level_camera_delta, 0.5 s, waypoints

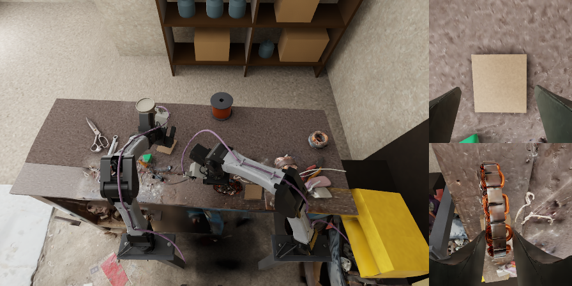R 29 873 370, -2 99 11, 8 -11 99, 30. L -263 920 616, 22 72 65, 94 2 -34, 87. Camera 995, -1 84 54, 100 2 0

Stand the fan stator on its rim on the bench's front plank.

R508508500502500495470 L500500500500500500500
